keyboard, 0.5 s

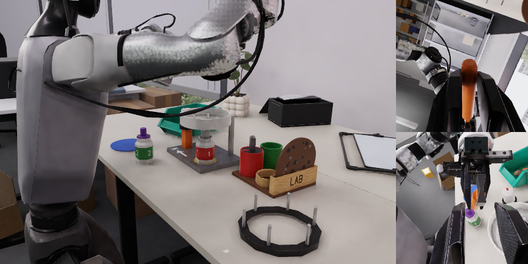R 13 25 737, -55 33 76, 82 35 45, 26. L -29 77 774, 36 26 -89, 83 35 44, 13. Camera 327, 0 29 96, 100 0 0

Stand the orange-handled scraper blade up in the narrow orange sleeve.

R> a9 f5 w12 L> x13
